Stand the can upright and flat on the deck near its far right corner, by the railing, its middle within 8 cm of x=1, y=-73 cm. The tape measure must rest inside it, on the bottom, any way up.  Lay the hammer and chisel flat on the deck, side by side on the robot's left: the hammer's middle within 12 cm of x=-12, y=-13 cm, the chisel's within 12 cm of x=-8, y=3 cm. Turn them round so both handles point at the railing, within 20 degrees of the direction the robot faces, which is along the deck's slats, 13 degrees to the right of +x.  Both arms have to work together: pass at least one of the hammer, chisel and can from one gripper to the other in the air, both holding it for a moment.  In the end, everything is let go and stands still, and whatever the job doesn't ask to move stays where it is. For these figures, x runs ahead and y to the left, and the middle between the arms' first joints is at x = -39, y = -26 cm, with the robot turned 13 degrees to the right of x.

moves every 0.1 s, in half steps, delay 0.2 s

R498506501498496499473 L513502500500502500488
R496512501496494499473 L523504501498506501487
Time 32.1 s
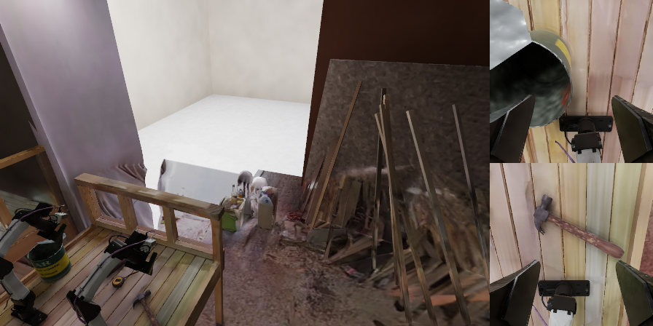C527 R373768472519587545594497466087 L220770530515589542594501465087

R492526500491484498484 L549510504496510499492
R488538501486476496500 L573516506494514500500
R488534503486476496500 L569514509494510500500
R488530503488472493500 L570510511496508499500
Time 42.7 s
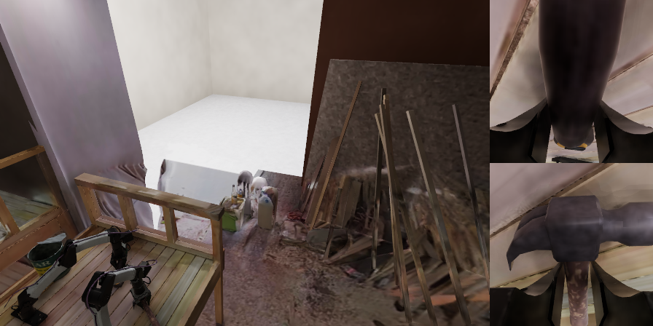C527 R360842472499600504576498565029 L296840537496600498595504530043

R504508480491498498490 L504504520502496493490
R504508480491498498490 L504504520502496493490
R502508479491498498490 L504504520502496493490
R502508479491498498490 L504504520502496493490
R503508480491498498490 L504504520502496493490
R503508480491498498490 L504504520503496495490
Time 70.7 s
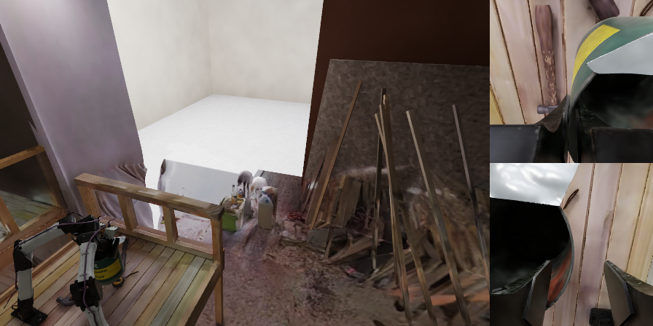C527 R318774502518580557597494477060 L278781520512592538594502466005

R493516519506502507500 L501490502
R493506519508502506500 L501490504
R493502519508502506500 L501490504
R492502517507502504500 L502490501
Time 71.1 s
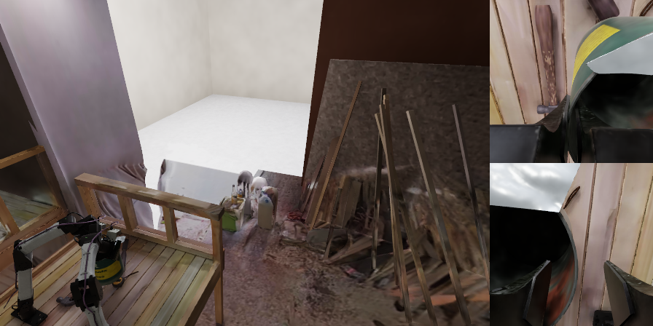C527 R318779502518582555597494476060 L278781520512592538594502466005

R494506514506500505500 L502490501
R496508514506500505500 L502490501
R496506514506500505500 L501490504
R494500514507500504500 L501490504
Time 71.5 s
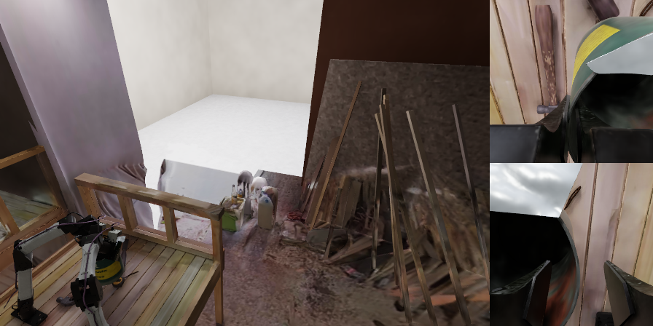C527 R318781503518582554597495475060 L278781520512592538594502466005

R494496514507500504500 L501490502
R493494512507500502460 L502492501
R493492511507500502460 L502492501
R495492510507500502460 L501492502
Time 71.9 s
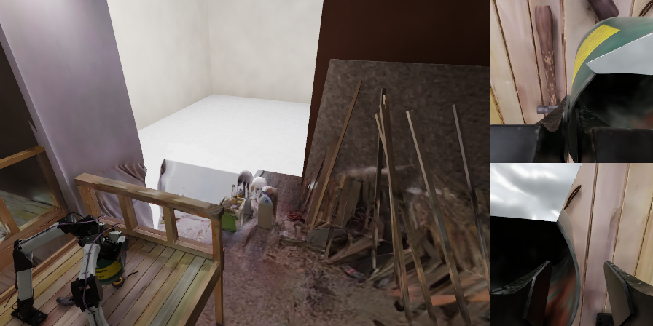C527 R318782503518583553597495475044 L278781520512592538594502466005

R497494505504500501479 L499492502
R501496502503498497488 L497492503
R498496501501494498489 L495494504
R496496499499494498489 L495494504
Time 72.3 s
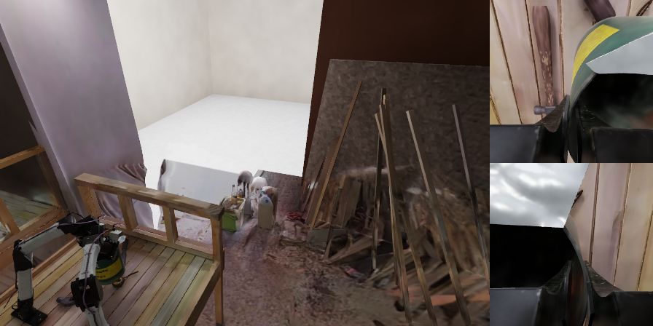C527 R317782505519581555596497471012 L279781519513591539594501467006

R495496497500492500489 L495494504
R495496497500492500490 L495494504
R495496497500492500490 L495494504
R495496497499492498490 L495494504
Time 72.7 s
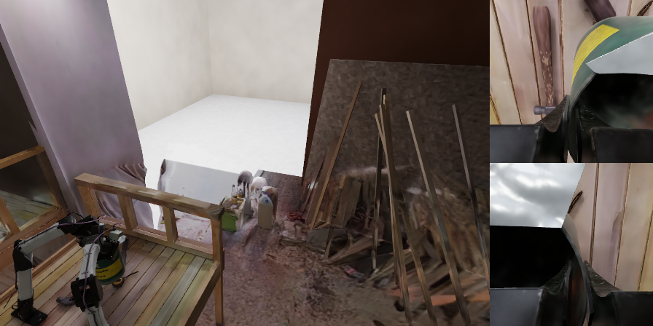C527 R318782505519581556595498470012 L279781519512591540594501467006

R495494497499492498490 L495494504
R495496497499492498490 L494494502
R495496497499492498490 L496494501
R495496497499492498490 L496494501
R495496497499492498490 L494494502
R495496497499490498490 L494496502
R495496497499490498490 L496496501
R495496497499492498490 L494496502
R495496497499492498490 L496496501
R495496497499492498490 L496496501
R497494497499492498490 L494496502500504500534
R497492497499492498490 L496496501500504500534
R493484498500490500495 L492502500501502502525
R495470510507496502495 L485514492496502507500
R491458517512498505495 L481500485497502505500
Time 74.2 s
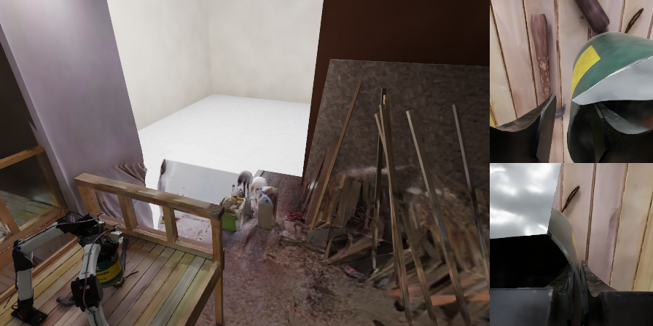C527 R319783502520583552596493474006 L281778521517589542594498467038

R487448520512500507495 L478484482501502502500
R486448523514498506495 L475456480508502498500
R486452523514500506495 L474432476513504494500
R486466523512500507495 L474442476512504497500
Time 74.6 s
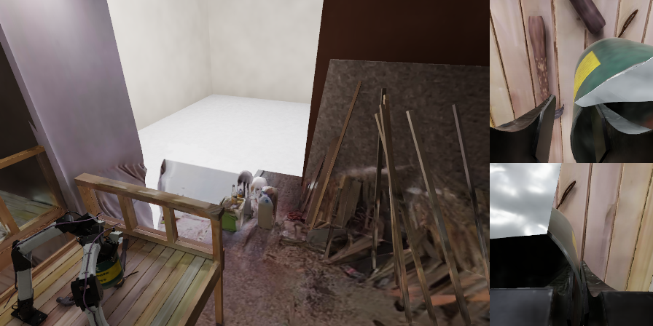C527 R319780502520583552596493474006 L281775521520588543594495466038

R505472524512500505495 L465460479509512508536
R523476529512500505495 L459480483508520519536
R547480532514500506495 L462506492505526530521
R570480531516502504495 L461524495503532539500
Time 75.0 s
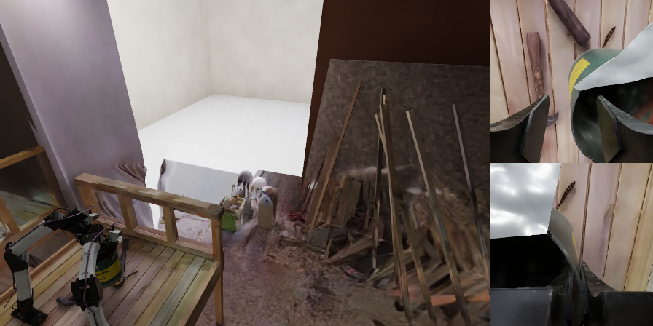C527 R320779501519584551597493475006 L281763521531581551592489462073

R569480530518500505495 L463536496500532542500
R567468530523498506495 L467544501498530542500
R565458535529494506495 L468550505496530543500
R566456539531494505495 L473558508494530543500
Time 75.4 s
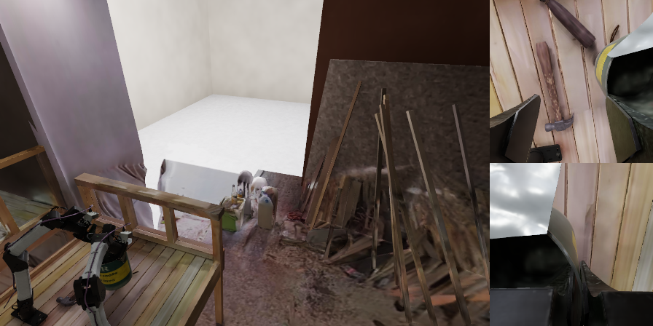C527 R335783501523586545595489471006 L280760522532579552586499448074

R547458540531494505495 L476560505491524540500
R547460540528492504495 L480562502489524541500
R554462540528492504495 L482562501489526541500
R566464541528492504495 L480562504489530541500
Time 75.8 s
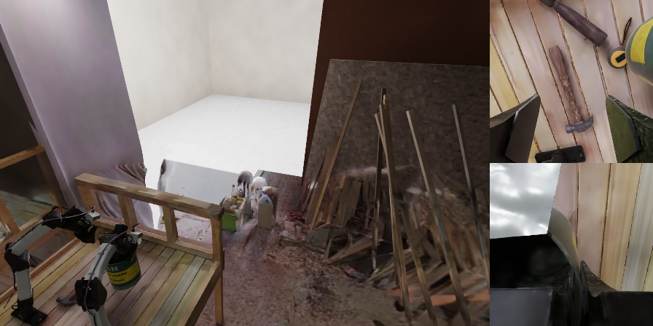C527 R347783501524586546595491469006 L279762525530580552579510439074

R555462538528494502495 L481560499488524537500
R556460540529494500495 L481560499488526537500
R559462543529492500495 L483562499487528539500
R567464545528492502495 L484566503487530541500
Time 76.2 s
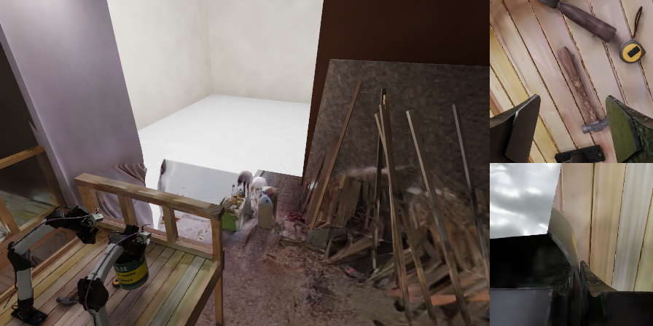C527 R359784502524585546594491468006 L278763527529581550570518431074

R557466544527494500495 L485564498486524538500
R562470546527494498495 L482564497486526538500
R564472554527492498495 L482564497486528538500
R574476559525492499495 L483566499485530540500
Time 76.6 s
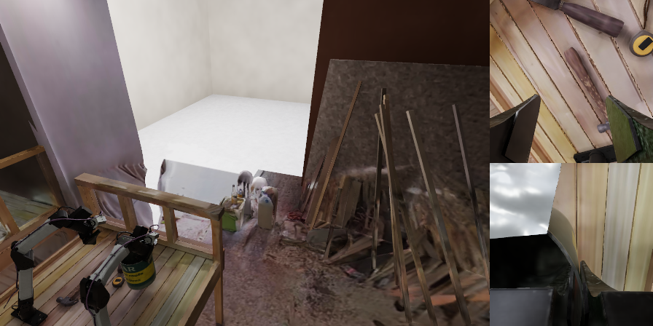C527 R370783500524584548594492466006 L279766529528583549559525423074

R563476558525492499495 L485568498484524536500
R570470561526492496495 L487570498484526536500
R573462562528492496495 L486566496484528538500
R584458565530492495495 L486568496484532538500
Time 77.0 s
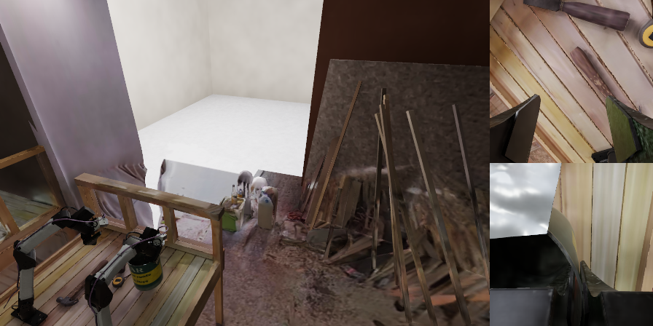C527 R381787500523585547594493466006 L279768531527584546548530417074

R572460560527494494495 L486568496484526536500
R573466556525492495495 L486568494484528536500
R575466555525492495495 L486570494484528536500
R585466556526492496495 L488574495482532539500
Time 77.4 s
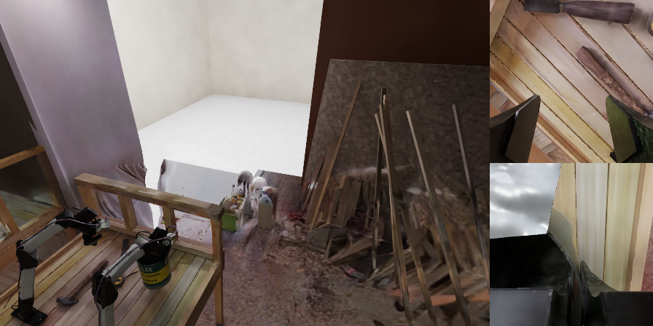C527 R393786502524584549593494465006 L280770533526586544535535413074

R571468550524492495495 L488574495482526537500
R572474545522494496495 L488578495482528537500
R571478544520492496495 L488576495482532537500
R576480546520492498495 L488574495482534537500
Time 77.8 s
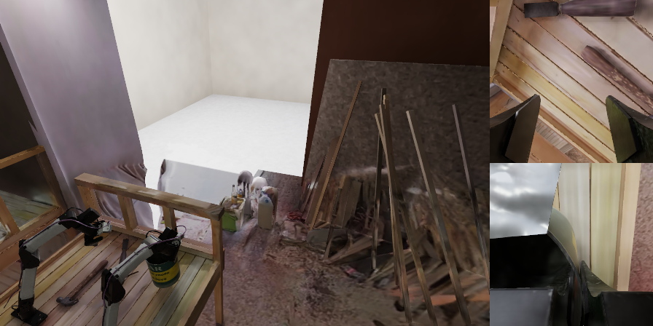C527 R405787504525582551593494464006 L281774534525588541520537409074

R571498542518492499495 L493584498481540541500
R562518534515494500495 L496594499480546546500
R535536533511492503495 L498596499480552546500
R520548540511492503495 L499592496480554544500
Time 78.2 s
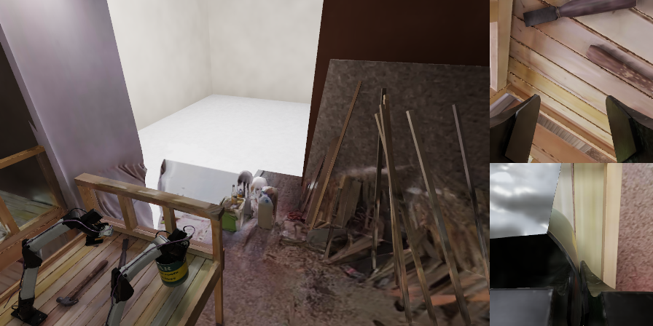C527 R416790505525582551593494463006 L283778536523590537501538408074

R511554545513492502495 L501592496480556544500
R509556543513492502495 L501596496480558544500
R509536545516494499495 L503596495479558542500
R512518549520494496495 L504594493478558540500
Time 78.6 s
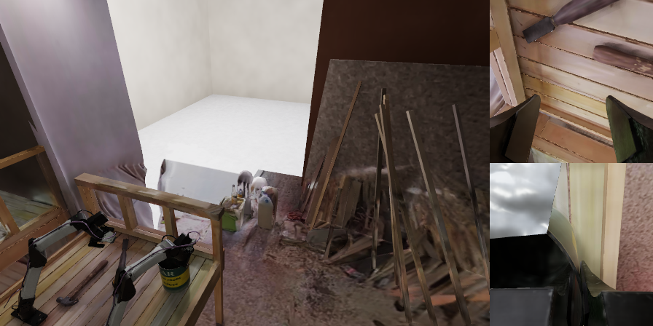C527 R417802504521586547593497464006 L286785539520593531473535410074

R512502549522494496495 L505594490478560538500
R513500542518496497495 L507596489478560538500
R509498537516496497495 L509596489477560536500
R508498533514496498495 L511596488477560536500
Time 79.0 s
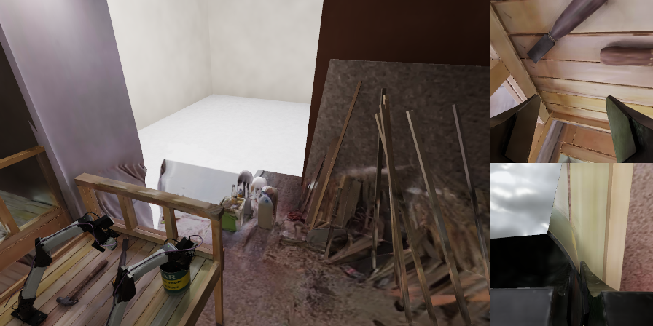C527 R418805505521585549594498465006 L289792541517596524447529420074

R505498532512496499495 L512600486477562534500
R505498532512496499495 L511602482477562534500
R505498530512496499495 L510602478476562532500
R505498530512496499495 L512602478476560532500
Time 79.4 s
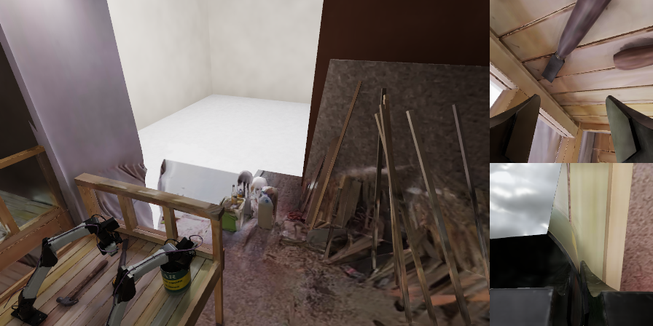C527 R419805506521584550594498465006 L294800543514597518425523438074

R505498530512496499495 L510600476477554530500
R505498530512496499495 L505596474477544528500
R505498530512496499495 L497588470477536528500
R504496528510498499495 L493582469476526526500
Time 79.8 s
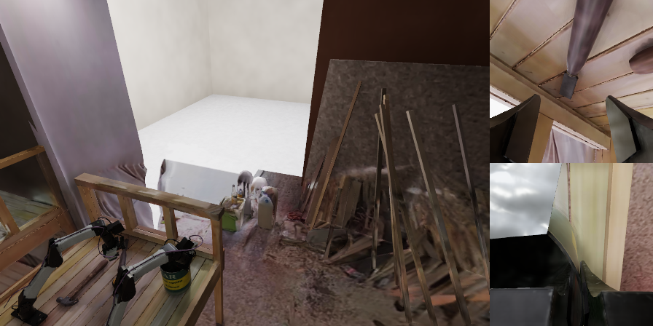C527 R419806506521584550594498465006 L299808544512598513411516457074

R504496526510498499495 L488578466476518526500
R503496524510498499495 L481576464476514526500
R504496526510498499495 L478576461476510526500
R503496524510498499495 L473572460476508526500
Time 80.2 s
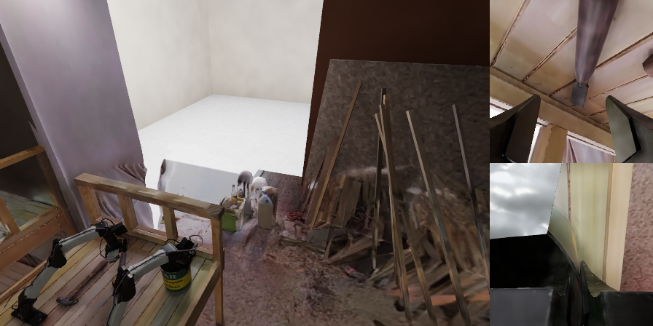C527 R419806506521584551594498465006 L302812546512599511407515465074

R503496524508498500495 L473574458474508526500
R501496525508498500495 L471578459475506528500
R503496524508498500495 L473576458475506528500
R503496524508498500495 L470570457476504526500
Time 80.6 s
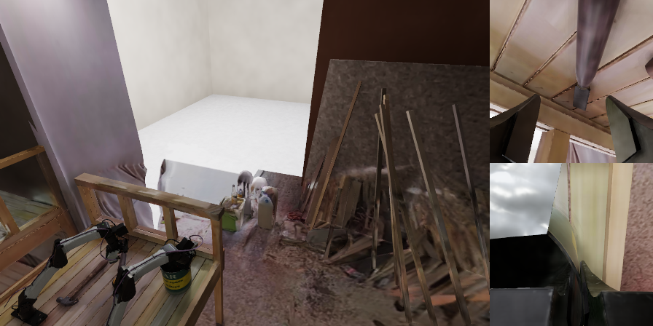C527 R419806506521583551594498465006 L302814546511599510407513467074

R503496524508498500495 L469562457476504526500
R503496524508498500495 L466558456476504526500
R501496525508498500495 L468558455476504526500
R503496524508498500495 L468558455476504526500
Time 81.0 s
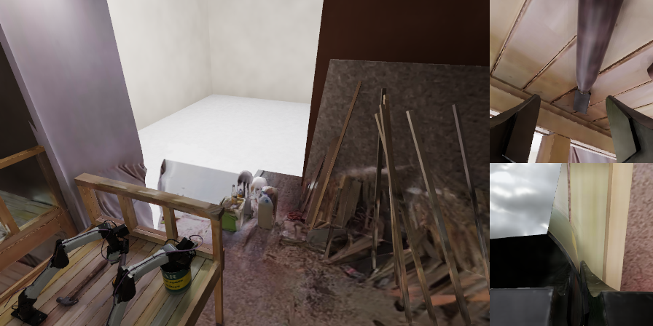C527 R419806507521583551594498465006 L302815546510599510406513467074

R502496522508498500495 L468558455476504526500
R502496520508498500495 L465560454476504526500
R501496518506498500495 L464562454474504526500
R499496519506498500495 L464562454475504528500
R499496517506498500495 L465562452475504528500
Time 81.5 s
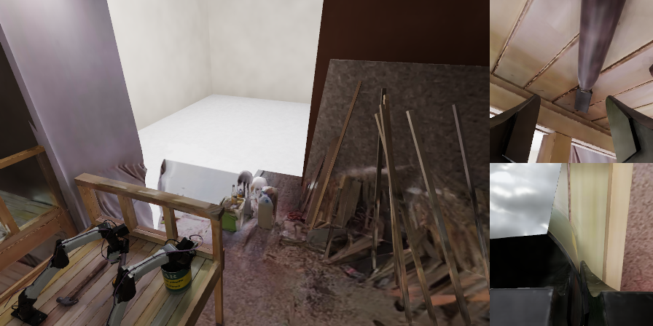C527 R419806507521583552594498465006 L303815546511599510407514467074

R499496517506498500495 L465562452475504528500
R499496517506498500495 L462562451475504528500
R499496517506498500495 L461562453475504528500
R499496517506498500495 L461562453475504528500
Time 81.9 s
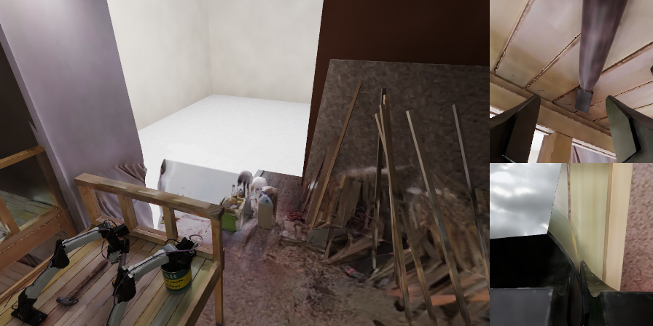C527 R419806507521583552594498465006 L303815547511599510407514467074

R499496517506498500495 L461562453475504528500
R500496513 L462562451475504528500
R500496508 L462562451475504528500
R501496504 L462558455476504526500
R501494504 L463552459478502525500
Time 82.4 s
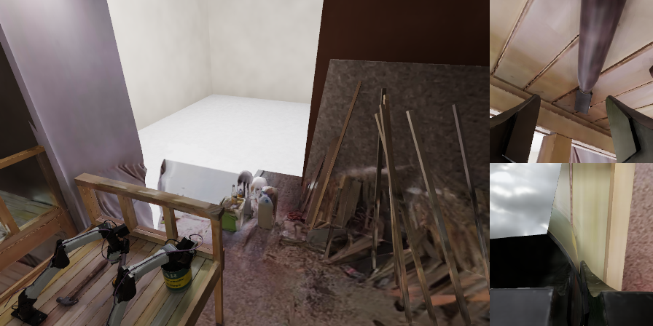C527 R419806509521582554594498467006 L303816546510599509406512467074

R501494504 L463550459478502525500
R501496504 L463548459480502525500
R501494504 L463548459480502523500
R501494504 L463546461480502523500
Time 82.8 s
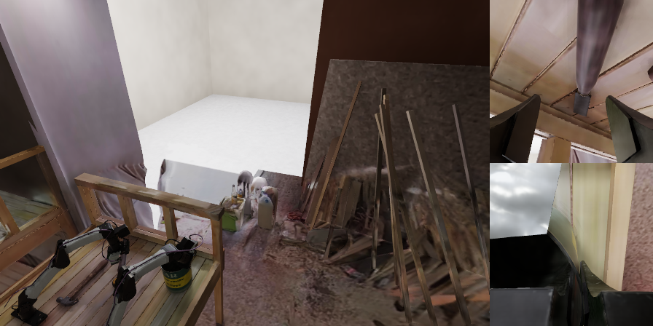C527 R419806509521582554594498467006 L302817546509599508406511467074

R501494502 L463546461480502523500
R501496502 L466542462482502522500
R501496502 L466542462482502522500
R501494504 L466542462482502522500
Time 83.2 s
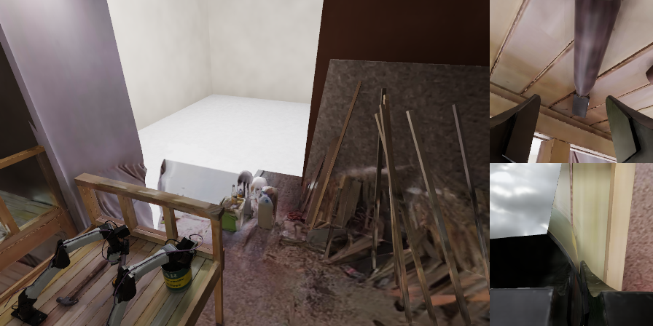C527 R419806509521582554594498467006 L302818546508599507406510467074

R501494504 L466542462482502522500
R501494504 L466542462482502522500
R501494504 L466542462482502522500
R501494504 L466542462482502522500
R501496502 L466540462482502522500
R501494502 L466540464481502520500
R501494502 L472534469484502517500
R501496502 L477526473488502514500
R501494502 L481522477489502514500
R501496502 L481518477489502512500
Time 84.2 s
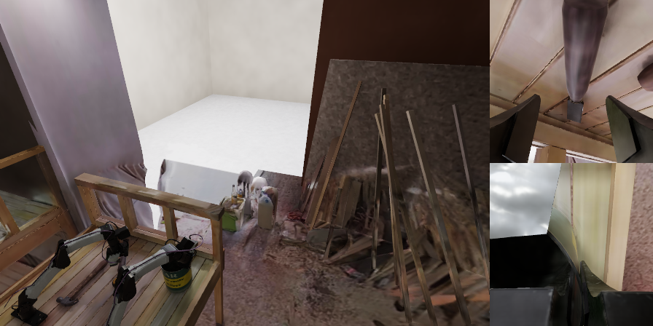C527 R419806509520582554594498467006 L300820544504600504406506467074

R501496502 L481518477489502512500
R501496502 L483518478489502512500
R501496502 L483518478489502512500
R501496502 L483518478491502511500
R501496502 L484516480491502511500
R501496502 L484514480490502509500
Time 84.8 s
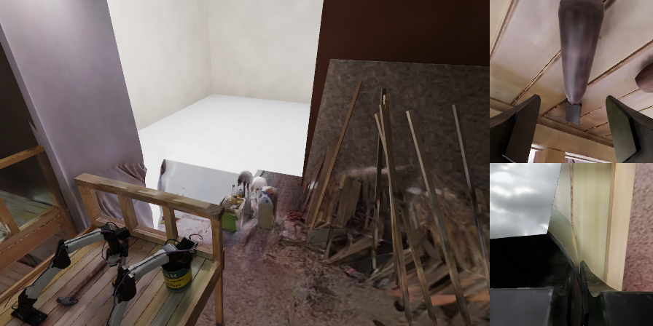C527 R419806509520582554594498467006 L300821544503600503406504467074

R501496502 L484514480492502509500
R501496502 L485524484492502509500
R501496502 L486532488492502509500
R501496502 L491546497495504506500
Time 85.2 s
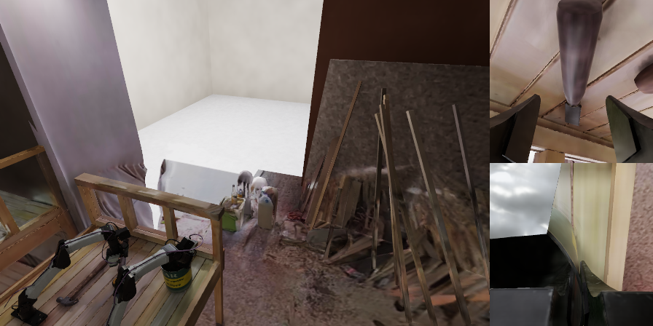C527 R419806509520582554594498467006 L299823543502600501406502467074

R501496502 L495560504497504503500
R502496501 L495552504
R502496501 L504542505
R502496501 L504538507
